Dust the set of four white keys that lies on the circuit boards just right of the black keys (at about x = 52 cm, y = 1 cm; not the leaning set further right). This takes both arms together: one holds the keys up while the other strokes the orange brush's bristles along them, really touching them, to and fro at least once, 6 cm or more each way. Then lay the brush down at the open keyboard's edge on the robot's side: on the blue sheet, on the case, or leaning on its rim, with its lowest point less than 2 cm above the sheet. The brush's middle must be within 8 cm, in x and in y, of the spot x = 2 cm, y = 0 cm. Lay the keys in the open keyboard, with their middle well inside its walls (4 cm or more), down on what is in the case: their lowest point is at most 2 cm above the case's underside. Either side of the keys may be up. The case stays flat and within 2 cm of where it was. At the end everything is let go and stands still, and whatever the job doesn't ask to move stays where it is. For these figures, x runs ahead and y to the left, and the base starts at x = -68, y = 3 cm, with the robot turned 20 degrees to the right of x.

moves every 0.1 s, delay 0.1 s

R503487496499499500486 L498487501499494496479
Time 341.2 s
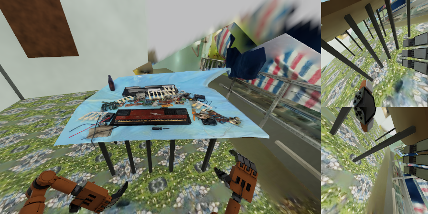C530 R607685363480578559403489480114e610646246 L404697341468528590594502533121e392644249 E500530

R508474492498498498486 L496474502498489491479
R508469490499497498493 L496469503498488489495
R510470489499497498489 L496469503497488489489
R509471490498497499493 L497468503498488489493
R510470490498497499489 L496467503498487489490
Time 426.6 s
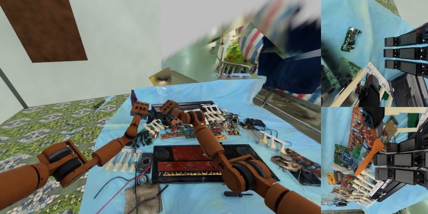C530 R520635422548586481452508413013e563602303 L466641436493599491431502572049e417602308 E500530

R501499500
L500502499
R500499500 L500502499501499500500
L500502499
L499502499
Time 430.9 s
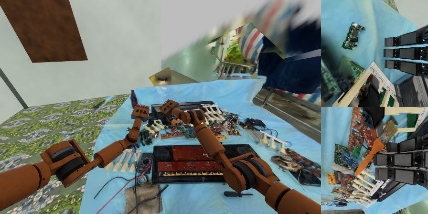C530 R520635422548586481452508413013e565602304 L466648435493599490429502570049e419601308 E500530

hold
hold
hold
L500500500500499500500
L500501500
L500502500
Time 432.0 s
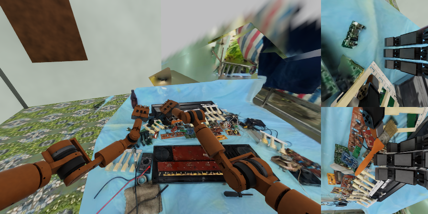C530 R520635422548586481452508413013e565602304 L466649435494599490428503569049e421599308 E500530

hold
hold
hold
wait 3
L500501500
L500502500
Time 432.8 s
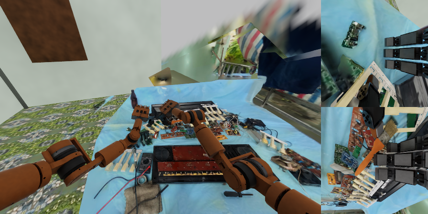C530 R520635422548586481452508413013e565602304 L467649435493599490428502569049e421599308 E500530

hold
L500502500
L500503500
hold
hold
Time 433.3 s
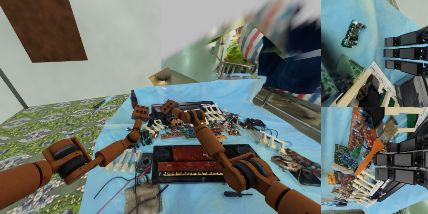C530 R520635422548586481452508413013e565602304 L466649435494599490428502569049e422598308 E500530

hold
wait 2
L500501500
L500502500
hold
L500500500500500500492
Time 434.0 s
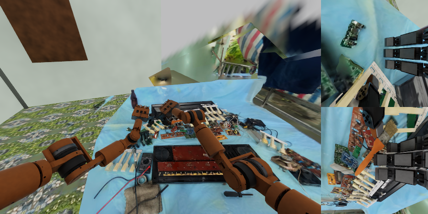C530 R520635422548586481452508413013e565602304 L466649436493599490428502569049e422598308 E500530

L500501500500500500492
L500501500500500500493
L500500500500500500490
L500500500500500500492
L500500500500500500489
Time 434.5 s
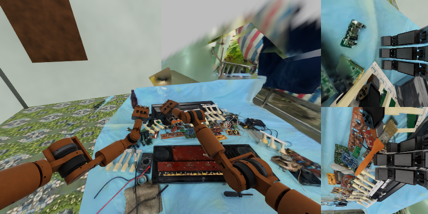C530 R520635422548586481452508413013e565602304 L466649436493599490428502569019e422598308 E500530

L500499500500500500493
L500499500500500500490
hold
hold
hold
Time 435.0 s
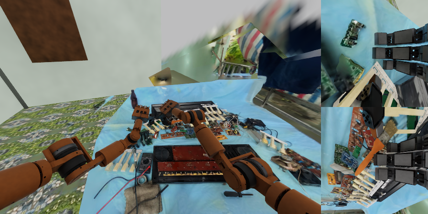C530 R520635422548586481452508413013e565602304 L467649436493599490428502569010e422598308 E500530

hold
R500493500
R500487500 L500499500
R501485500 L500498500
R502485499 L500497500
R503486499 L500496499
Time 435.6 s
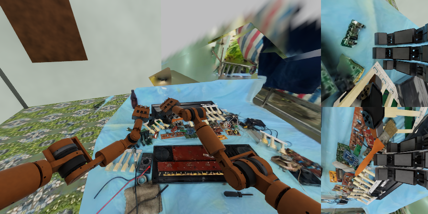C530 R520630422548585481452508413012e565601304 L467649435493599490428502570010e422598308 E500530

R502489499 L500497499
R503490499 L501498498
R503489498 L500497498
R503489498 L500496498
R503490499e506500504 L500496498
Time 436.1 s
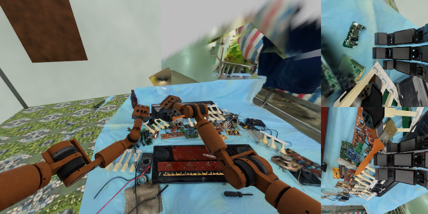C530 R522625421549585481452508413012e565600305 L467647435493599490428502570010e421600308 E500530

R503492499e507499504 L500497498
R504492499 L501497498
R502495499 L500498499
R507486497 L500492496
R512475495 L500486492
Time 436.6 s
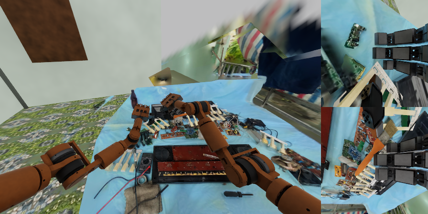C530 R523620421548585481452508413012e567600306 L467645433492599490428501570010e419603307 E500530

R509483497 L501491494
R502495499 L501499498
hold
hold
hold
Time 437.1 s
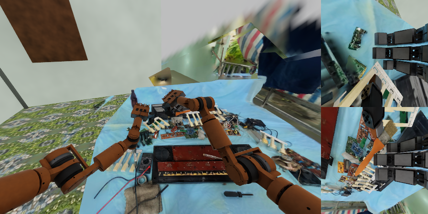C530 R526614420548586482452509413012e568599307 L467643432493599490428502570010e418606305 E500530

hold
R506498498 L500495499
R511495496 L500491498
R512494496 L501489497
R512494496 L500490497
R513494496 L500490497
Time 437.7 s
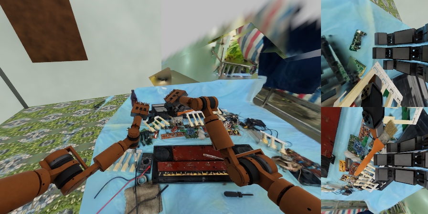C530 R530612418549585481452508413012e569601307 L467639431493599490428502570010e418607305 E500530

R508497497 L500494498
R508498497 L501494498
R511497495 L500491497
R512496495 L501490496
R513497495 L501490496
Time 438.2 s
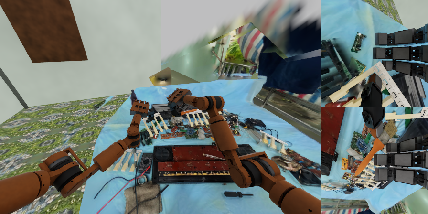C530 R535610416548585481452508413012e572603306 L467635429493599490428502570009e417608304 E500530

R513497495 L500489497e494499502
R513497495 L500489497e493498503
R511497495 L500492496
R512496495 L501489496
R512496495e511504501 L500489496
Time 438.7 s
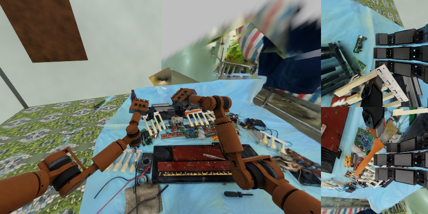C530 R543608414548585481452508413012e576606306 L467629427493599490428502570010e416609304 E500530

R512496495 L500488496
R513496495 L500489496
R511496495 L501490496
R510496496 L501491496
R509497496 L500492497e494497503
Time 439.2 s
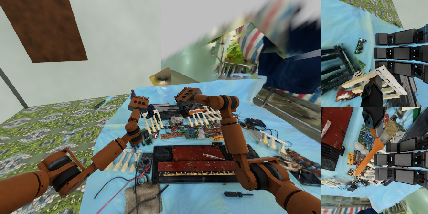C530 R548607411548585481452508413012e579607306 L467624425493599490428502570010e416609304 E500530

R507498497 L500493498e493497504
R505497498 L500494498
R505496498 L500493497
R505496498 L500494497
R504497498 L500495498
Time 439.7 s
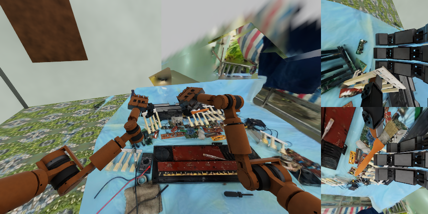C530 R551605410548585481452508413012e581608306 L467621424493599490428502570010e414608305 E500530

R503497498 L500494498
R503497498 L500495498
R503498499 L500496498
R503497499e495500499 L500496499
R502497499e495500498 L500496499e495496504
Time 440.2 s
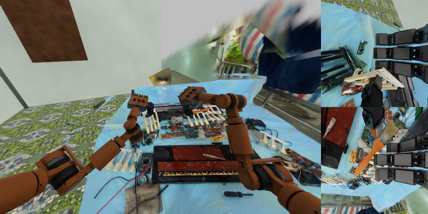C530 R554604409548585481451508413012e582608306 L467619423493599489428502570010e414608305 E500530

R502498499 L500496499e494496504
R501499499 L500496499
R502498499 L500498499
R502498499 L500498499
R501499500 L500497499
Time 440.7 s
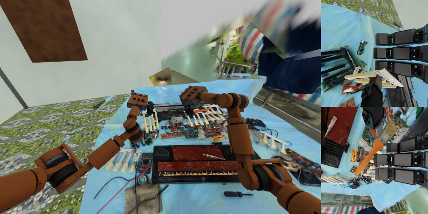C530 R555603409548585481451508413012e581608306 L467617422493599489428503569010e413607306 E500530

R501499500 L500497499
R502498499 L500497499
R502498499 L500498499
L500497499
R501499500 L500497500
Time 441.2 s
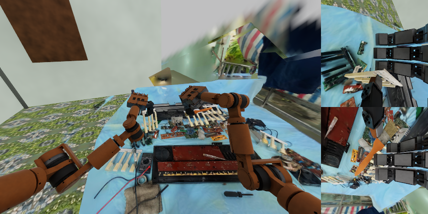C530 R555603408548585481452508413012e581608306 L467616422493599489428503569010e412607306 E500530

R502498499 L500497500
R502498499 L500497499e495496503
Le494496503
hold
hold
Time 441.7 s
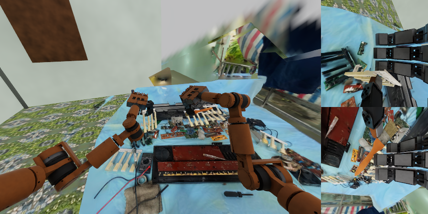C530 R555602408548585481452508413012e581608306 L467615421493599489428502569010e411606307 E500530

hold
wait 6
L500499500500500500492
L500499500500500500492
L505496498
L509492495
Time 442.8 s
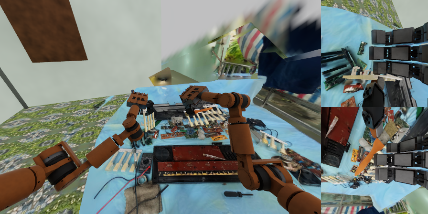C530 R555602408548585481452508413012e581608306 L467615421493599489428502569000e411605307 E500530

L512487493
L513484492
L512479492
L511475491
L507470489
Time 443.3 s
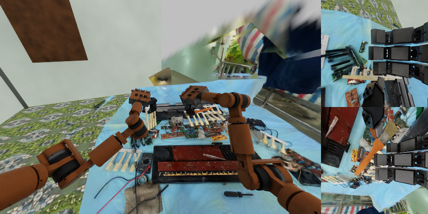C530 R555602408548585481452508413012e581608306 L473607418493599489428502569000e415603308 E500530

L503467486e500489506
L498466483e497492505
L494468480
L492472478
L490474477
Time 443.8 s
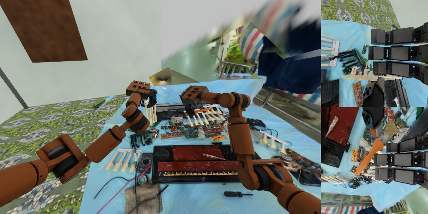C530 R555602408548585481452508413012e581608306 L473590408493599490428502570000e416599310 E500530

L494486487
L498496496e504503497
Le505504497
hold
hold
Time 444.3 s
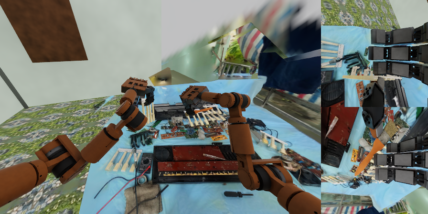C530 R555602408548585481452508413012e582608306 L470585404493599489428502569000e416599310 E500530

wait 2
B498497495
B495494491
B492490487
B489486484
B487485483
B487484482
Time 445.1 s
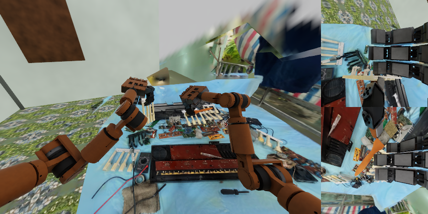C530 R557597404548585481451508413012e583602302 L472580401493599489428502570000e417594306 E500530

B487484482
B487484481
B487484481
B487484481
B487484481
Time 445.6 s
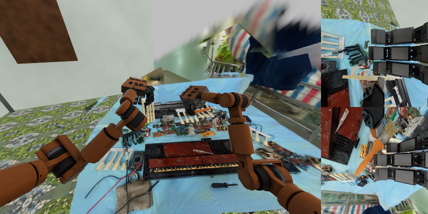C530 R557599404548585481452508412012e584604303 L472581399493599489427502569000e419596304 E500530

B487484481
B487484481
B487484481
B487484481
B487484481
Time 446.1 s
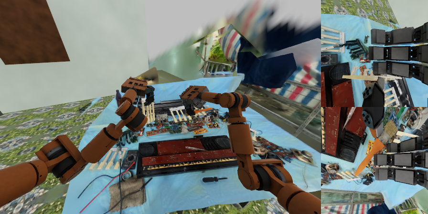C530 R556596410548585481452508413012e583602309 L471579406493599489427502569000e417593311 E500530

B487484481
B487484481
B487484481
B487484481
B487484481
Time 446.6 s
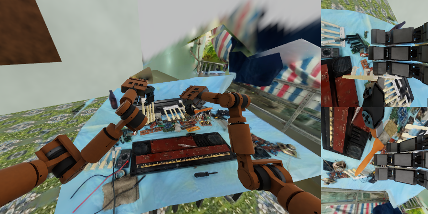C530 R558602406549585482453508412012e586608305 L473585401493599489427502568000e420599306 E500530

B487484481
B487484481
B487484481
B487484481
B487484481
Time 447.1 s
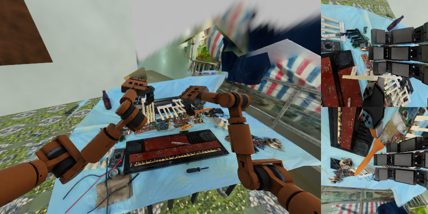C529 R557596408548585480451508413012e582601306 L471578405493599490429502570000e416593311 E500530

B487484482
B487484481
B487483481
B487483481
B487483481
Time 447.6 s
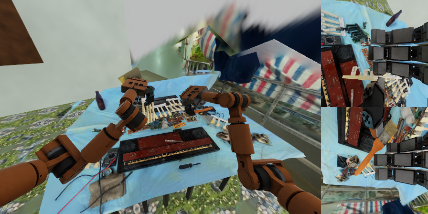C530 R562602407548585481452508413012e588607305 L477584403493599489428502569000e423599308 E500530

B487484481
B487484481
B487484481
B487484481
B487484481
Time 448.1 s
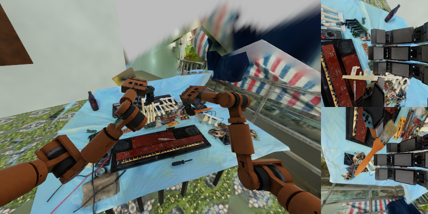C531 R558600405548585480451508413012e583606303 L473583402493599490429502570000e418597308 E500530

B487484481
B488484481
B488484481
B488483482
B487483482
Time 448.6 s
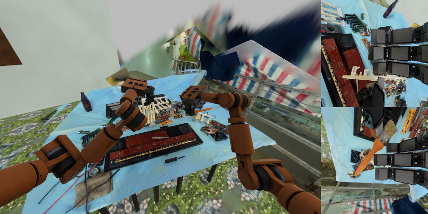C530 R562601402548585481451508413012e587606300 L476583398493599490428502570000e422598304 E500530

B487483481
B487484481
B490488486
B494492490
B497495494
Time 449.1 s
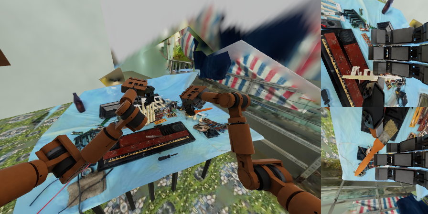C530 R558602405548585481452508413012e584607303 L473584401493599490428502569000e418599307 E500530

hold
hold
hold
hold
L500496502502501500500e495499502
L500487506507505500500e480496506
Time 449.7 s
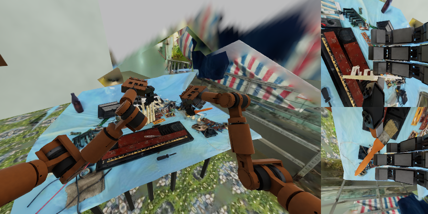C530 R556599403548585480450508414012e580604301 L470581400493599490429502571000e413595307 E500530

L500479508512509501500e461492510
L500477507514513502500e444486512
L499483500513517503500e432480509
L495497490510521505500e421474503
L489515480504521506500e418469494
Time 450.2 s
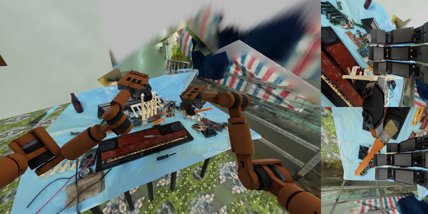C530 R556599403548585480450508414012e580604301 L472573401492599513448485584000e389589310 E500530

L480531471498520506500e420465485
L469542464492518506500e423463476
L463546460487514504500e434466471
L465540461486510502500e448472470
L469531467488507501500e461478473
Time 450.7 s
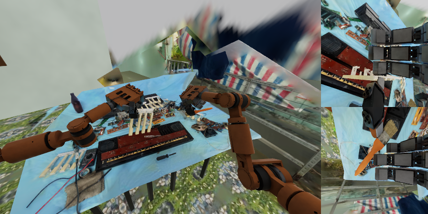C530 R555599403548585480450508414012e580604301 L459592384488599504479493598000e351573302 E500530

L480518479492504500500e477487482
L491507492497501500500e491494493
L498501498
hold
hold
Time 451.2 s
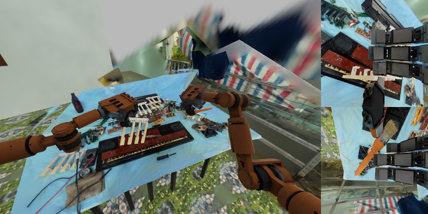C530 R556599403548585480450508414012e580604301 L452599376488599496484502599000e341568295 E500530

hold
L500501500
L500502500
L500502500
L500502499
L500502499
L500503500
L501503500
L501502499
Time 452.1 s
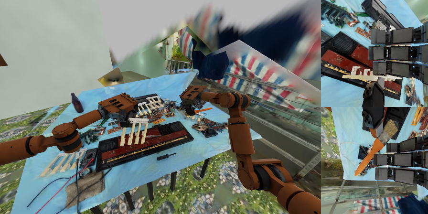C530 R556599403548585480450508414012e580604301 L452600376488599496484502599000e341569295 E500530

L500501500e500495501
L500502500e500495501
L500503500
L500502500
L500502499
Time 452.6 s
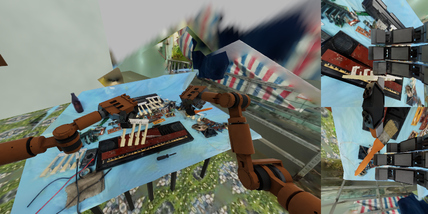C530 R556599403548585480450508414012e580604301 L452601376488599496484502599000e341568295 E500530

L500502499
L500503500
L500503500
L500502499
L500502499
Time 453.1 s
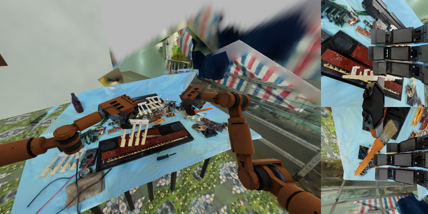C530 R556599403548585480450508414012e580604301 L452602376488599496484502599000e341569295 E500530

L501502500
L501502500
L500503500
L500503500
L500502499
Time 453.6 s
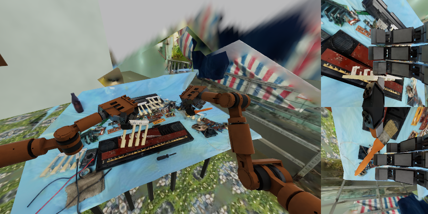C530 R556599403548585480450508414012e580604301 L452603376488599496484502599000e341570295 E500530

L500502499
L500502500
L500502501
L499501501499499500500
L499501501
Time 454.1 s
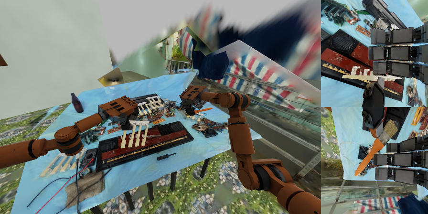C530 R556599403548585480450508414012e580604301 L452604376488599495484503599000e341571295 E500530

L499502501
L499501502
L499501502
L499501502
L499501501500499501514
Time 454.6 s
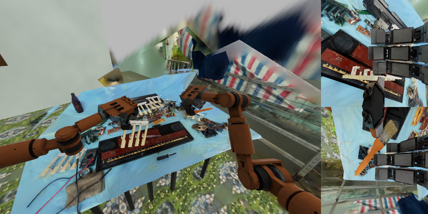C530 R556599403548585480450508414012e580604301 L452605377488599495483503599000e341571295 E500530

L498501501500499500506
L499500502e500504499
L499500502
L499501502500499500500
L498501502500499501505
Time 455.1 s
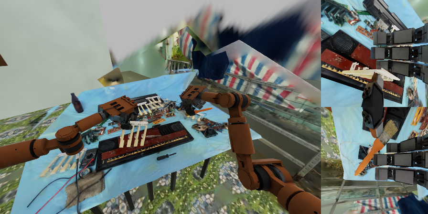C530 R556599403548585480450508414012e580604301 L451605377488599495482503598003e342572295 E500530

L498501502
L499501501500500500506
L499500501500500500506
L499500501500499500505
L499501502500499500505
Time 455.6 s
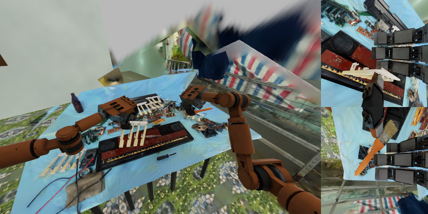C530 R556599403548585480450508414012e580604301 L450605378488599495481503598003e342572295 E500530

L499501502500500500505
L499500502500500500505
L499501502
L498501502
L498500502500499500500
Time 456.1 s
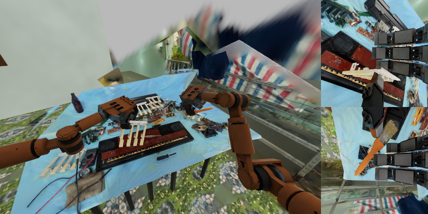C530 R556599403548585480450508414012e580604301 L450605379488599495481503598004e342572295 E500530

L499500501
L499501501
L499501501500499500505
L499501502500499500505
L498501502
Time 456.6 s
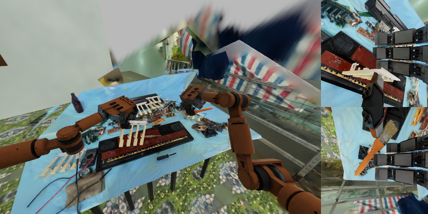C530 R556599403548585480450508414012e580604301 L449606380488599494479503598006e342572295 E500530

L498501501
L498501502
L499501502
L499501502
L499501502500499500500
